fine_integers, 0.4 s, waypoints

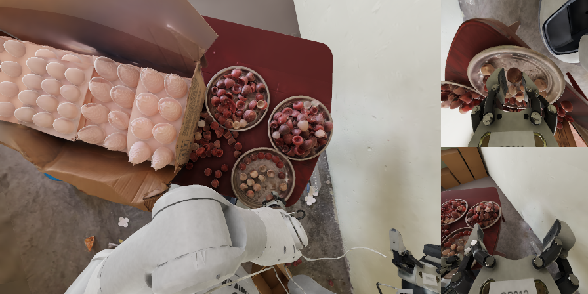R 456 -350 297, 92 25 -29, 25 -97 -2, 126. L 296 -100 41, 12 -11 -99, -86 49 -16, 30. Camera 389 200 704, -3 -2 -100, 53 -85 0
45554,-35007,29740,-23829,-2908,-17586,12620,29586,-9973,4124,-15441,26674,-2460,3044

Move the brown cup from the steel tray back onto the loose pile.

45553,-35007,29740,-23829,-2908,-17587,12620,29479,-9804,5724,-15431,26688,-2479,2426
